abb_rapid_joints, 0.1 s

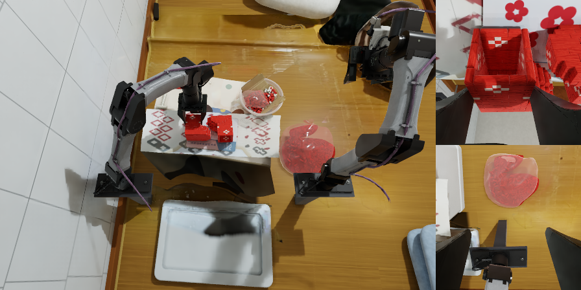R joints -12 85 110 -88 -6 -9, 271 -445 304, 46 1 -89, -1 -100 -2, 87. L joints -43 124 106 -78 5 -42, 241 124 82, -15 0 -99, -1 -100 0, 62. Camera -240 6 991, 38 2 -92, 0 -100 -2
T_ROB_R: MoveAbsJ [-12.0,85.2,110.4,-88.0,-5.8,-9.5], vmax, fine, tool0;
T_ROB_R: g_MoveTo 87.0;
T_ROB_L: MoveAbsJ [-42.8,123.7,105.8,-78.5,5.5,-41.8], vmax, fine, tool0;
T_ROB_L: g_MoveTo 62.4;

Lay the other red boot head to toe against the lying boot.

T_ROB_L: MoveAbsJ [-42.9,123.7,105.6,-78.3,5.6,-41.9], vmax, fine, tool0;
T_ROB_L: g_MoveTo 45.1;
